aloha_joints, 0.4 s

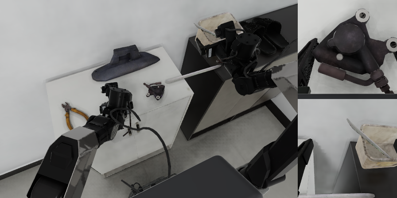R joints -6 101 -43 -54 -5 -12, 461 -395 224, 98 -18 -11, -16 -96 21, 105. L joints -43 134 -87 -5 21 -17, 452 3 32, 72 -19 -67, -26 -97 0, 90. Camera 66 38 670, 47 -21 -86, -42 -91 0
[-0.743, 2.341, -1.523, -0.083, 0.372, -0.304, 0.85, -0.112, 1.754, -0.757, -0.942, -0.083, -0.210, 0.99]

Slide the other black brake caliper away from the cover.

[-0.745, 2.341, -1.522, -0.083, 0.371, -0.304, 1.00, -0.115, 1.758, -0.752, -0.959, -0.079, -0.210, 0.62]
